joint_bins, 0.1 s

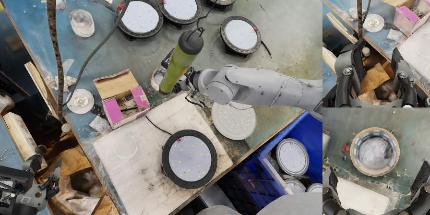R joints -31 -44 17 -99 -25 31 41, 516 -152 61, 60 21 -77, 34 -94 1, 120. L joints 85 -12 -65 -101 31 -25 5, 442 302 159, 65 -64 -40, -70 -71 0, 39. Camera 329 166 748, 14 -31 -94, -53 -82 19

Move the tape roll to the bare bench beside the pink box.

129 130 128 124 128 129 130 255 128 128 128 128 128 128 128 81
